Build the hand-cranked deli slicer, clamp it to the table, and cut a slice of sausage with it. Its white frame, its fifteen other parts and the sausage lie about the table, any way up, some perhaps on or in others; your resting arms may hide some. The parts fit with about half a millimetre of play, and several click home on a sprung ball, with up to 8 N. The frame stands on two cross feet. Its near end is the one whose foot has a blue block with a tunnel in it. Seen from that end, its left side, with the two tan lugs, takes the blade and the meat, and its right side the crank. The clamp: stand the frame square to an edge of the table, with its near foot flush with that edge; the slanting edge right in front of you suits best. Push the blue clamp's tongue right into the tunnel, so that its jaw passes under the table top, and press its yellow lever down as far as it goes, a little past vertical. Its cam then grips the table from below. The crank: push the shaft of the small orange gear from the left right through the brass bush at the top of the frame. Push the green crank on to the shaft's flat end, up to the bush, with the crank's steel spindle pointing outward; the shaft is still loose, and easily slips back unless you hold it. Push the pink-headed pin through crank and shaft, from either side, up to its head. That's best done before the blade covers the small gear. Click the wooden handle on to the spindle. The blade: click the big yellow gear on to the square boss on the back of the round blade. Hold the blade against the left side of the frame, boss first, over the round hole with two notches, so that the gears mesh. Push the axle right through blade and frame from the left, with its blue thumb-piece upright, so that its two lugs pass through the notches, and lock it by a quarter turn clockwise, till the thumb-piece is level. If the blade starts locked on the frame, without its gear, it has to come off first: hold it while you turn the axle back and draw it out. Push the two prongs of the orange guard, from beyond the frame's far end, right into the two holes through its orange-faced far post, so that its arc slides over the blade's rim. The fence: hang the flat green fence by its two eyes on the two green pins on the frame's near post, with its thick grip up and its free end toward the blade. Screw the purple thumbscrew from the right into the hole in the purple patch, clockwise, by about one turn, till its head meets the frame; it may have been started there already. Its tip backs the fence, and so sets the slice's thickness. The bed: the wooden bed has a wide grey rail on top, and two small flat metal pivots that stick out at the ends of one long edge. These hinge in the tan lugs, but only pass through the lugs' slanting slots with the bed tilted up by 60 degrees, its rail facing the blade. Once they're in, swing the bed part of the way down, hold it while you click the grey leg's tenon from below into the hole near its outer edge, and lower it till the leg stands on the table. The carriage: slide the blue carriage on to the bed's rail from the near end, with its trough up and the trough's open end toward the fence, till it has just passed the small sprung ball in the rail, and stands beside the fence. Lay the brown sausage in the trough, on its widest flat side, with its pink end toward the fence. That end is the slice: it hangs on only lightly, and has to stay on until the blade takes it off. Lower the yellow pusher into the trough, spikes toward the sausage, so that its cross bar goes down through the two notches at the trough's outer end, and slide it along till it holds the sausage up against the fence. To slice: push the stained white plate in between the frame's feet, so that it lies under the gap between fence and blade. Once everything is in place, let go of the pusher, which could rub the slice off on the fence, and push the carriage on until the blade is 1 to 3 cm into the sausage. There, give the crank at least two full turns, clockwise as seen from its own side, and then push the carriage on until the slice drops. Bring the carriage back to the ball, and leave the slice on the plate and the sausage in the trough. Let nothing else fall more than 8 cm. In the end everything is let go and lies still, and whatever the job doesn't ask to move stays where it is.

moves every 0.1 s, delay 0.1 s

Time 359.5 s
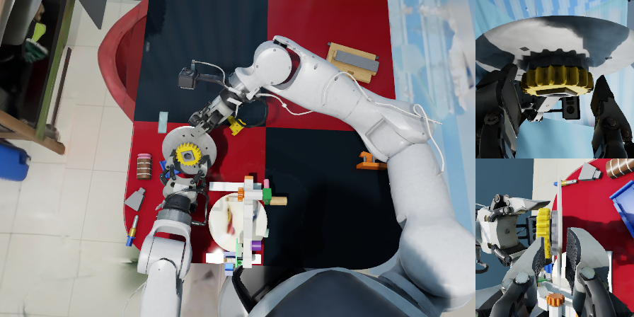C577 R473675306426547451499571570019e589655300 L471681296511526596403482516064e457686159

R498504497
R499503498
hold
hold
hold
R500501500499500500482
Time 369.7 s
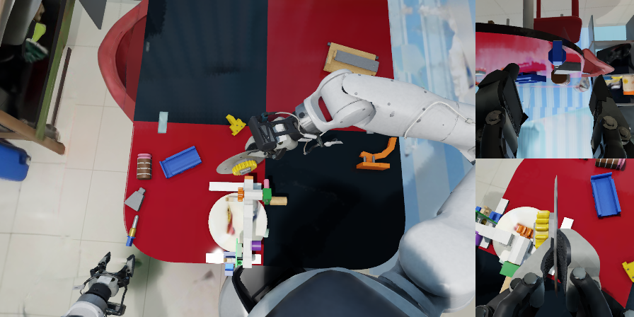C577 R510675295423555469470511595002e632632286 L416733230511576564402499518061e443663121

R531496519501513496499
R531496519501513497499
R533496517502512497499
R535497517502513496499
R535497517501513495499
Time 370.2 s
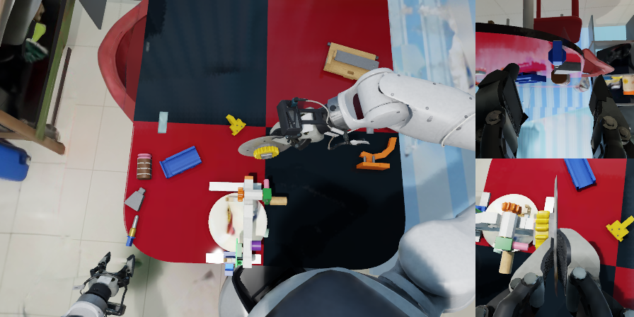C577 R525673303421560487492510599002e643621273 L416733230511576564402499518061e443663121

R535496517501513495499
R535496518502513496499e510472470
R534496517502512496499e508473470
R535499518502513495499
R535499519502514496499
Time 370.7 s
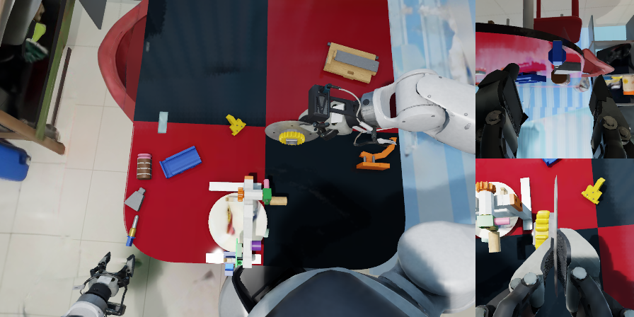C577 R542671312424565506514508599002e648610259 L416733230511576564402499518061e443663121

R530499516502512496499
R527500517502513496499
R525501517502513497499
R524501515502511498499
R515500509501507499499e498489492
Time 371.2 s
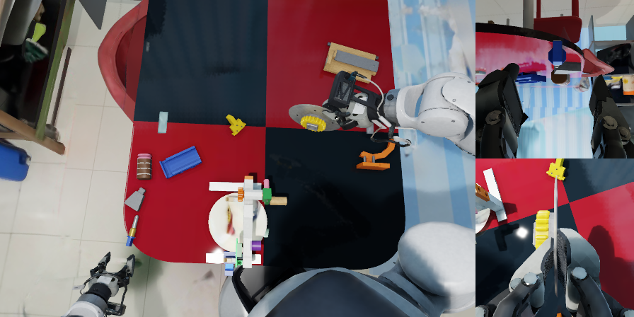C577 R555671320431569524535503594002e649604250 L416733230511576564402499518061e443663121

R512501508501506498499e497489495
R512502508501506497499
R511501508501505498499
R509501507501504499499
R509502506500504499499
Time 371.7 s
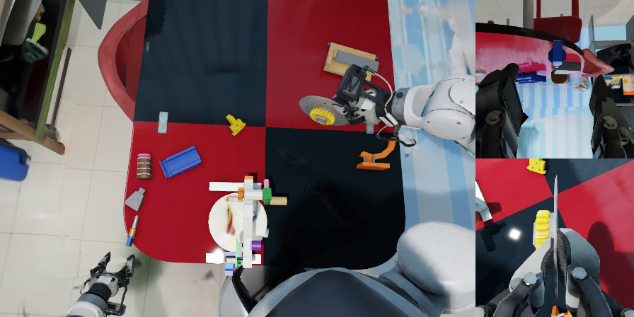C577 R560671324435569531543501590002e649600247 L416733230511576564402499518061e443663121

R508502505500504499499
R507501505500504499499e497492498
R507501504500503499499e496491499
R507501504501502499499
R506501504501502499499
